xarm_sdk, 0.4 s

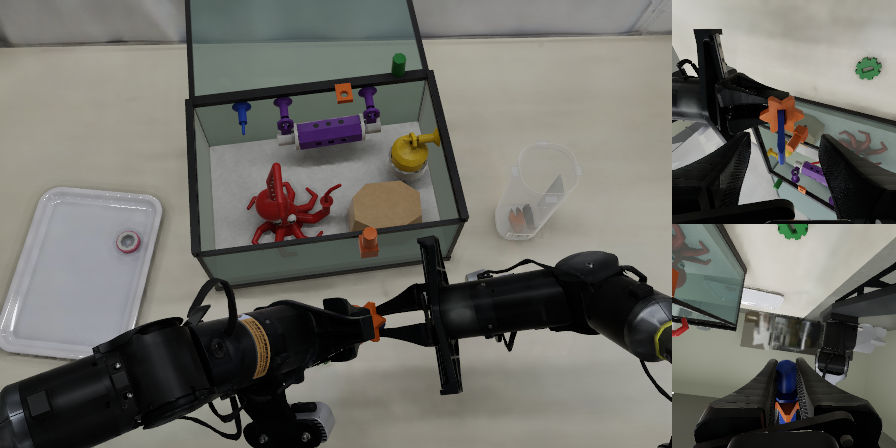R 174 -38 190, -1 91 -42, -98 -8 -17, 14. L 158 12 249, 34 -55 -76, 8 83 -56, 58. Camera 3 4 852, 40 1 -92, -2 -100 -1
right.set_servo_cartesian([174.4, -37.5, 190.4, -158.1, 63.4, -65.5])
right.set_gripper_position(121)
left.set_servo_cartesian([157.7, 12.3, 249.2, -143.9, 19.2, -172.1])
left.set_gripper_position(495)

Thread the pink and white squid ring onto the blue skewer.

right.set_servo_cartesian([174.3, -37.5, 190.6, -158.3, 63.4, -65.6])
right.set_gripper_position(0)
left.set_servo_cartesian([176.6, 64.1, 262.3, -145.9, 12.1, -160.3])
